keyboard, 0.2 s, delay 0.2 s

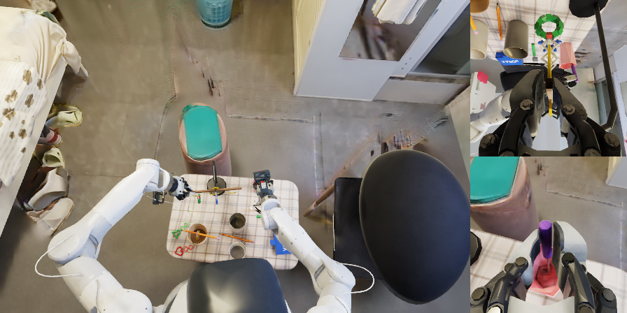R 135 1286 510, -18 34 92, 98 -3 20, 12. L -164 1187 390, 50 87 4, -8 0 100, 8. Camera 1433, 2 91 42, 100 -2 0

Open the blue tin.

R> z20 L> x8
